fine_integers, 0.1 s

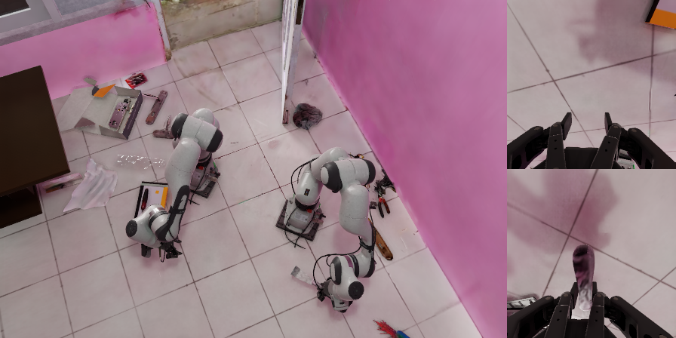R -391 -513 132, 11 30 -95, -96 28 -2, 26. L -493 165 178, 20 -37 -91, 87 50 -1, 56. Camera -909 -379 2214, 41 17 -90, 39 -92 1
-39090,-51318,13192,-17213,22772,2587,2597,-49307,16532,17754,13709,23871,-3220,5559

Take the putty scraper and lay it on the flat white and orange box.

-41684,-47193,13693,-17348,22638,3096,0,-48843,14516,17841,15392,22871,-3379,5594
